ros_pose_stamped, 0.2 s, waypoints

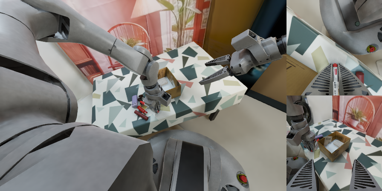R 495 -9 211, 11 76 -64, 99 -14 0, 118. L 347 213 19, -1 0 -100, -94 33 1, 14. Base. Head 25 54. Camera 29 48 643, 52 36 -78, 32 -92 -22
right_pose: {position: {x: 0.4949, y: -0.0085, z: 0.2112}, orientation: {x: -0.684, y: -0.593, z: -0.322, w: 0.277}}
right_gripper: {position: 0.1184}
left_pose: {position: {x: 0.3474, y: 0.2133, z: 0.0185}, orientation: {x: 0.577, y: -0.817, z: -0.003, w: 0.002}}
left_gripper: {position: 0.0138}
base: {forward: 0.0000, left: 0.0000, turn_left: 0.000}
head: {pan: 0.436, tilt: 0.940}

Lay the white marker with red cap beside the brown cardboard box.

right_pose: {position: {x: 0.4949, y: -0.0085, z: 0.2111}, orientation: {x: -0.684, y: -0.593, z: -0.323, w: 0.276}}
left_pose: {position: {x: 0.3497, y: 0.2117, z: 0.0269}, orientation: {x: 0.576, y: -0.818, z: -0.001, w: 0.001}}
left_gripper: {position: 0.0077}
base: {forward: -0.0001, left: 0.0000, turn_left: 0.000}
head: {pan: 0.436, tilt: 0.939}
